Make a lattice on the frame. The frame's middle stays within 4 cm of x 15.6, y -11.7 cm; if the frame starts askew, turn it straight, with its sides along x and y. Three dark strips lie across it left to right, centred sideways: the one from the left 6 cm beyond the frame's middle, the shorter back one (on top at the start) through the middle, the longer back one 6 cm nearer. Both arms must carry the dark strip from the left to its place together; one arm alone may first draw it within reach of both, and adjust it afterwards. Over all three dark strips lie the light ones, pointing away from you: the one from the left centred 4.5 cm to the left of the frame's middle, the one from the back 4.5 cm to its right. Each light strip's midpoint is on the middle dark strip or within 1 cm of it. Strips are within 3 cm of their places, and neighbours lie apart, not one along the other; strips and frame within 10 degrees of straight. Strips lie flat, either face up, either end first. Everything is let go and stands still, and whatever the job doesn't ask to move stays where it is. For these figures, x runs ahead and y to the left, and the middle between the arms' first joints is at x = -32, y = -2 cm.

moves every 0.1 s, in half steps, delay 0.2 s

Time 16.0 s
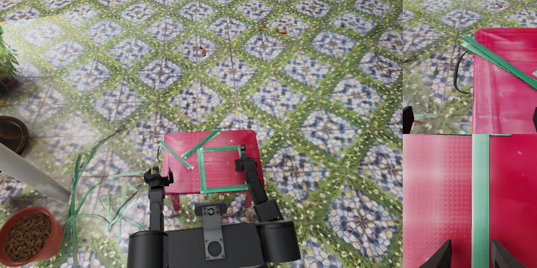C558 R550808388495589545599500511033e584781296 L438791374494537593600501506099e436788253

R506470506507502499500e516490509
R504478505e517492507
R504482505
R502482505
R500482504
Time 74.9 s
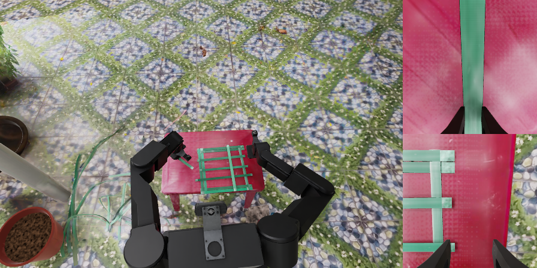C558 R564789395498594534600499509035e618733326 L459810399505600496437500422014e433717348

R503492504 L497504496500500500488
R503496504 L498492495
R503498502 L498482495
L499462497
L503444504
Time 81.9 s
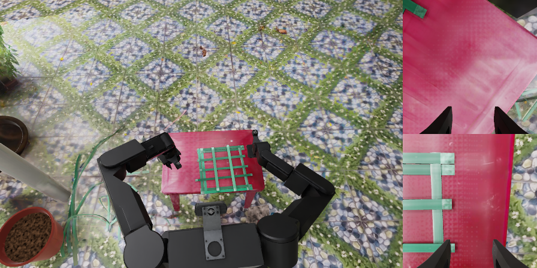C558 R564788395497594535600500509035e618733326 L457786374514597478419499442034e410699341

L503494502
hold
hold
hold
hold
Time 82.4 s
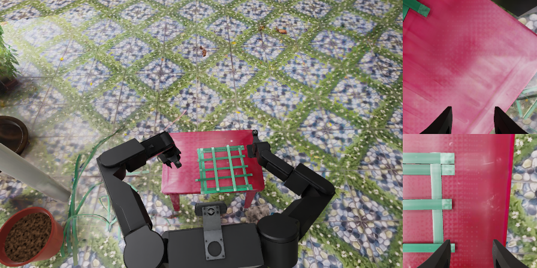C558 R564788395497594535600500509035e618733326 L457785375514597479418499442034e410698341

hold
hold
hold
hold
hold
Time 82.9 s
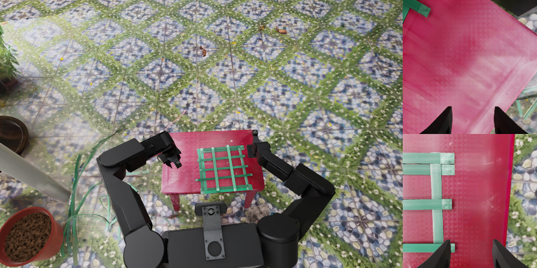C558 R564788395497594535600500509035e618733326 L457785375514597479418499442034e410698341

hold
hold
hold
hold
hold
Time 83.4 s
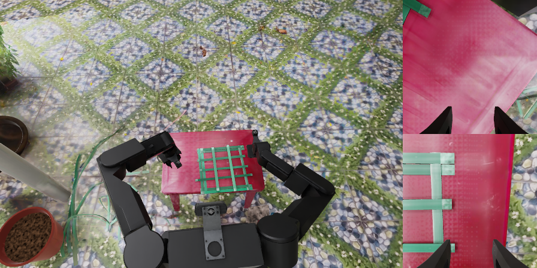C558 R564788395497594535600500509035e618733326 L457785375514597479418499442034e410698341

done
